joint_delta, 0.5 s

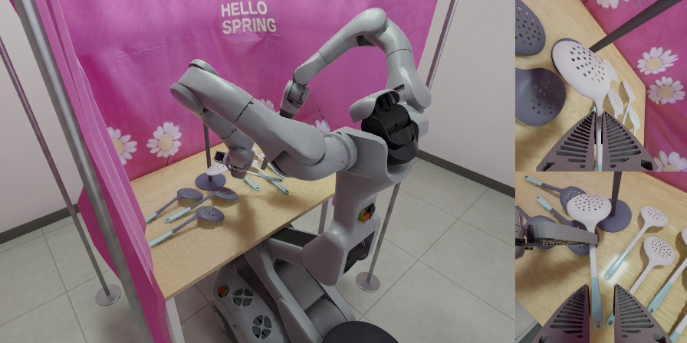R joints 54 -27 -147 -119 143 -28 -15, 463 -55 158, 23 22 -95, 63 -78 -3, 43. L joints -43 27 159 -138 158 -38 -19, 529 31 132, 62 -44 -65, 30 -64 71, 10. Camera -391 696 897, 63 -53 -57, -64 -77 0

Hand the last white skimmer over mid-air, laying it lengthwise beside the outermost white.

R454526520532487497504501 L510478487492480492474490
